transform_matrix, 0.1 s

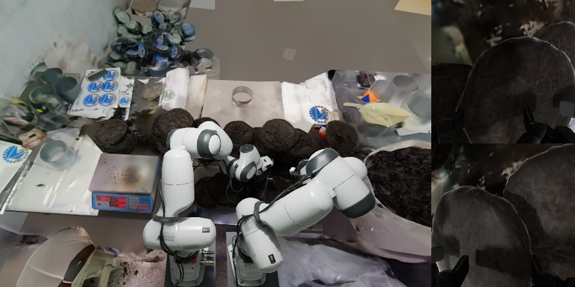R 292 -400 90, 19 43 -89, -39 -79 -46, 80. L 344 -281 87, -20 -40 -90, -36 -82 44, 77. Camera -189 16 1408, 53 -1 -85, -1 -100 0
right matrix: 0.901 -0.391 0.187 0.292 -0.433 -0.795 0.425 -0.400 -0.017 -0.464 -0.886 0.090; gripper: 0.080
left matrix: 0.911 -0.360 -0.203 0.344 -0.412 -0.821 -0.395 -0.281 -0.024 0.443 -0.896 0.087; gripper: 0.077

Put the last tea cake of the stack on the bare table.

right matrix: 0.916 -0.355 0.185 0.306 -0.400 -0.778 0.484 -0.371 -0.028 -0.517 -0.855 0.077; gripper: 0.079
left matrix: 0.908 -0.366 -0.203 0.339 -0.418 -0.793 -0.444 -0.314 0.001 0.488 -0.873 0.083
